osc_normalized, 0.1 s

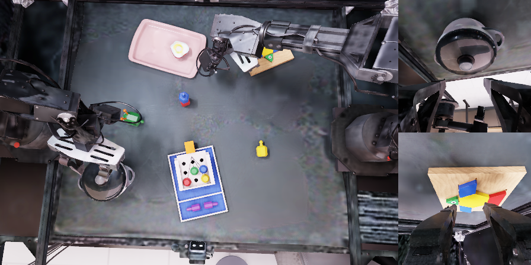R 245 -139 56, 22 -45 -86, 90 44 0, 33. L -122 254 131, -49 12 -86, -25 -97 1, 54. Camera -104 4 708, 15 1 -99, 4 -100 0

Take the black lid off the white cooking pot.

[0.000, 0.000, 0.000, 0.000, 0.000, 0.000, 0.03, -0.001, -0.001, 0.003, 0.000, 0.000, 0.000, -0.58]
